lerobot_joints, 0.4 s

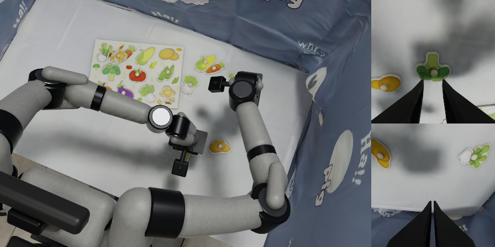R joints -50 54 -56 -100 -27 26 -79, 480 -271 120, 2 -16 -99, 99 16 -1, 3. L joints -49 6 -83 -93 -44 2 -78, 307 -149 36, 2 1 -100, -13 99 0, 30. Camera 22 -247 1278, 27 10 -96, 37 -93 1
{"right_j1.pos": -50.3, "right_j2.pos": 54.2, "right_j3.pos": -56.2, "right_j4.pos": -100.4, "right_j5.pos": -27.1, "right_j6.pos": 25.6, "right_j7.pos": -79.1, "right_grip.pos": 4, "left_j1.pos": -48.8, "left_j2.pos": 6.0, "left_j3.pos": -83.4, "left_j4.pos": -93.1, "left_j5.pos": -44.0, "left_j6.pos": 2.0, "left_j7.pos": -77.8, "left_grip.pos": 33}

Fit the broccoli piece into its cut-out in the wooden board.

{"right_j1.pos": -50.3, "right_j2.pos": 54.2, "right_j3.pos": -56.2, "right_j4.pos": -100.4, "right_j5.pos": -27.1, "right_j6.pos": 25.6, "right_j7.pos": -79.1, "right_grip.pos": 5, "left_j1.pos": -48.6, "left_j2.pos": 5.5, "left_j3.pos": -84.4, "left_j4.pos": -92.3, "left_j5.pos": -44.4, "left_j6.pos": 1.4, "left_j7.pos": -76.9, "left_grip.pos": 34}
